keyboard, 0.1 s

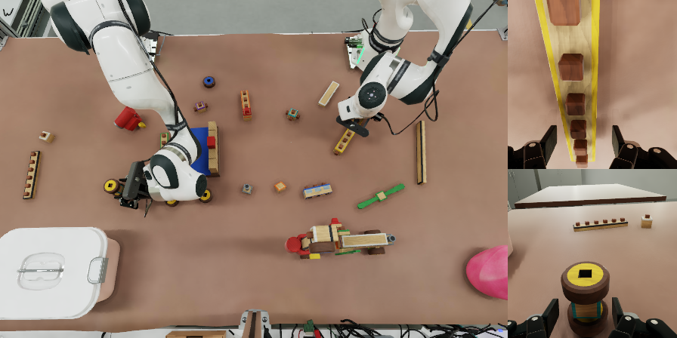R -496 893 261, -92 39 9, 10 1 100, 63. L 411 905 577, 30 87 40, -81 1 59, 64. Camera 933, -2 94 35, 100 2 0

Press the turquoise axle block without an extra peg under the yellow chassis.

L> x1
